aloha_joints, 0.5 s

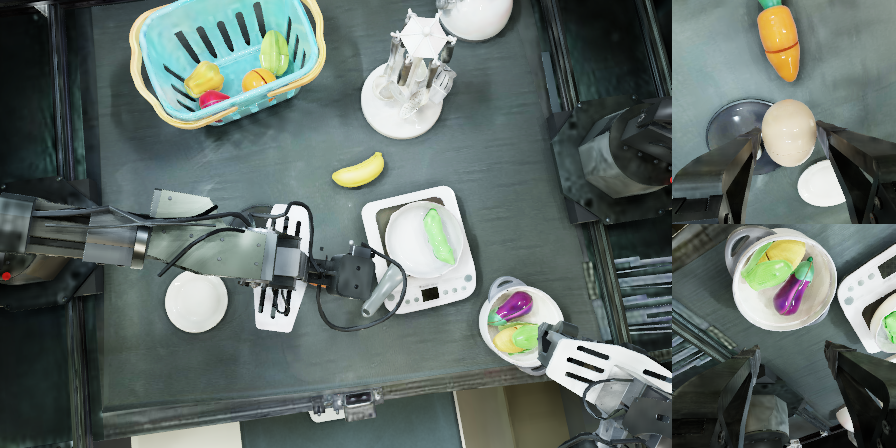R joints 55 2 16 -9 83 -2, -241 -267 153, 24 1 -97, 47 87 12, 50. L joints -14 15 10 -2 61 1, -102 74 90, -5 -5 -100, -96 26 3, 42. Camera -132 11 712, 14 -2 -99, -14 -99 0
[-0.251, 0.257, 0.174, -0.034, 1.070, 0.025, 0.67, 0.966, 0.036, 0.271, -0.150, 1.444, -0.041, 0.79]

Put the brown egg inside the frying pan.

[-0.138, 0.669, -0.610, -0.055, 1.355, 0.127, 0.00, 0.966, 0.036, 0.271, -0.150, 1.444, -0.041, 0.79]
